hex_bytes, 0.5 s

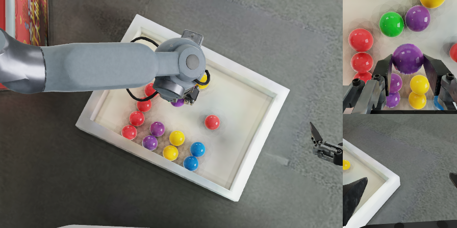R 340 947 174, -18 58 80, 97 -1 23, 101. L 15 1088 245, 0 100 0, 94 0 -35, 38. Camera 1188, 0 98 19, 100 0 0

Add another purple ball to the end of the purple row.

80080080080080080000067E71C94980E7EB90BAE1
